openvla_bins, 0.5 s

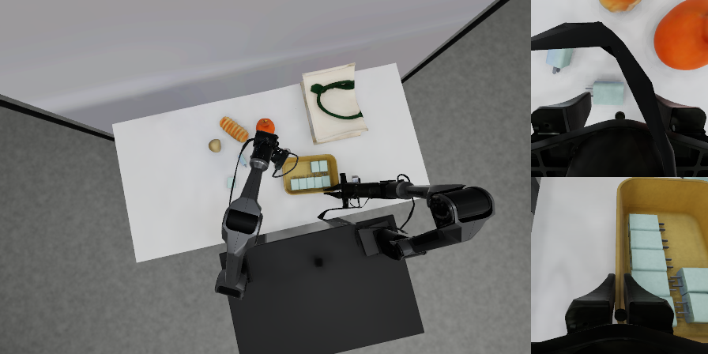R 264 61 828, -78 8 62, -9 -100 1, 8. L -4 -103 827, -4 2 100, 66 -75 4, 71. Camera 895, -1 -6 -100

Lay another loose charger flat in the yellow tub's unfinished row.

128 128 128 128 128 128 5 127 143 144 128 128 128 185
